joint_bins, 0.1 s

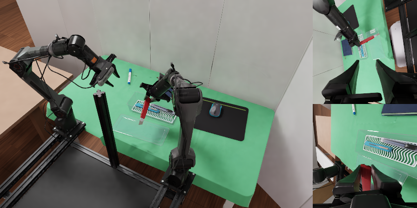R joints 35 98 -65 35 47 -4, 259 -12 158, -1 55 -83, 29 -80 -53, 26. L joints -67 61 -70 10 73 35, 134 88 335, 33 -41 -85, -90 12 -41, 42. Camera -523 -464 1054, 62 32 -72, 46 -89 0

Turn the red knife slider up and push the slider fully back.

135 127 127 146 125 124 32 117 125 141 139 123 143 110
